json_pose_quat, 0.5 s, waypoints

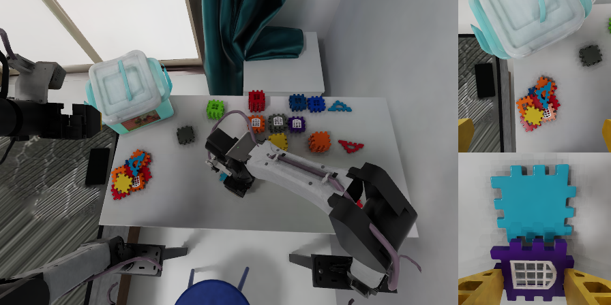R 231 -7 33, 2 2 -100, 88 -47 0, 43. L 273 348 309, 47 0 -88, -2 -100 -1, 94. Camera 54 -5 719, 36 6 -93, 6 -100 -4
{"right": {"position": [0.231, -0.007, 0.033], "rotation": [0.005, -0.859, -0.512, -0.013], "gripper": 0.043}, "left": {"position": [0.273, 0.348, 0.309], "rotation": [0.000, -0.970, 0.011, -0.244], "gripper": 0.094}}

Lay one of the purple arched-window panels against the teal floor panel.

{"right": {"position": [0.231, -0.013, 0.017], "rotation": [0.000, -0.857, -0.516, 0.004], "gripper": 0.028}}
